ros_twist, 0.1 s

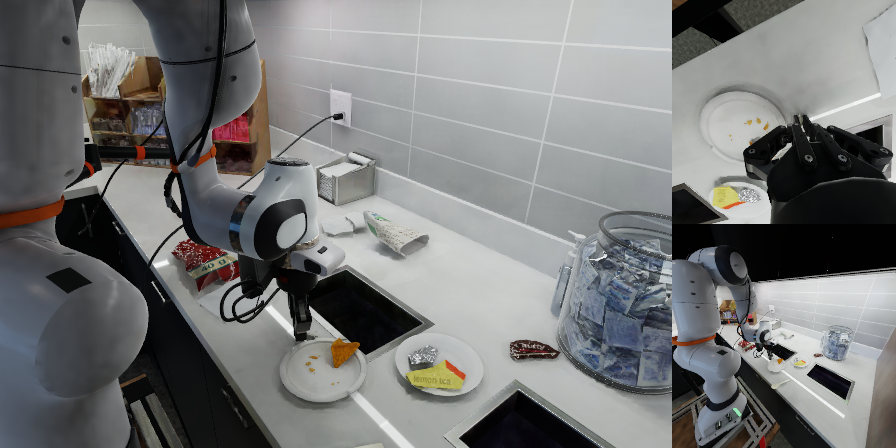R 366 175 15, 0 0 -100, 34 94 0, 13. Camera 57 -417 574, 50 75 -44, 83 -55 0

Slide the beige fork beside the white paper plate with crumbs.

twist: {linear: {x: -0.005, y: -0.001, z: -0.003}, angular: {x: 0.00, y: 0.00, z: 0.00}}
gripper: {position: 0.000}
